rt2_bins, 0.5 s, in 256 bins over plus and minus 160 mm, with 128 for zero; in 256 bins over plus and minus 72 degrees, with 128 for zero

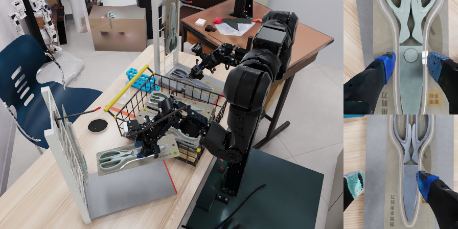R 313 -262 108, 62 -5 -79, -11 -99 -2, 61. L 277 258 166, 42 35 -84, 65 -76 2, 38. Camera -96 742 965, 32 -62 -72, -89 -46 0

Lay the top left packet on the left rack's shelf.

0 122 162 159 127 128 133 82 131 145 112 128 127 135 217
